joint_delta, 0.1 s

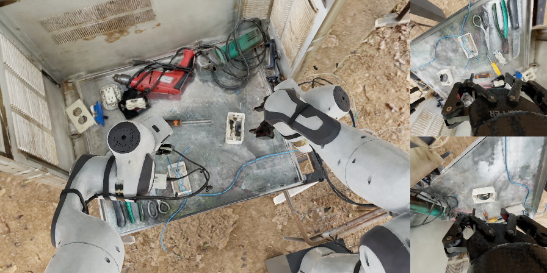R joints -18 0 22 -145 60 151 -110, 503 -217 157, 26 44 -86, -87 49 -1, 73. L joints -31 -4 10 -141 0 147 -3, 484 122 203, 17 -6 -98, 34 94 0, 88. Camera 178 42 1255, 28 -8 -96, -27 -96 0

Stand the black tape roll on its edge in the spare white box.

R501410500465389476666514 L500500500500500500500501
